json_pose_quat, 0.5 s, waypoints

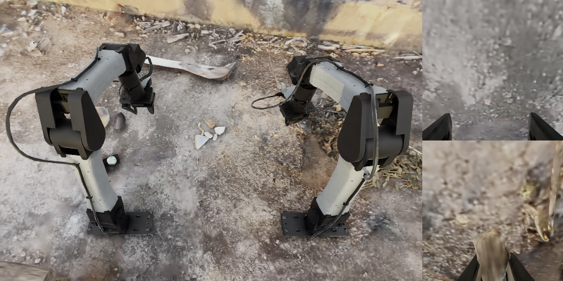R 341 -270 77, -6 -2 -100, 26 -96 0, 20. L 380 265 98, -5 1 -100, 0 -100 -1, 59. Camera -70 0 733, 46 2 -89, 1 -100 -2
{"right": {"position": [0.341, -0.270, 0.077], "rotation": [0.007, 0.991, 0.133, -0.032], "gripper": 0.020}, "left": {"position": [0.380, 0.265, 0.098], "rotation": [0.005, -1.000, -0.002, 0.025], "gripper": 0.059}}

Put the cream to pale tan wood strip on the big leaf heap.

{"right": {"position": [0.361, -0.475, 0.098], "rotation": [0.005, 0.999, 0.051, -0.007], "gripper": 0.012}, "left": {"position": [0.355, 0.059, 0.105], "rotation": [-0.004, -0.999, -0.035, -0.008], "gripper": 0.054}}
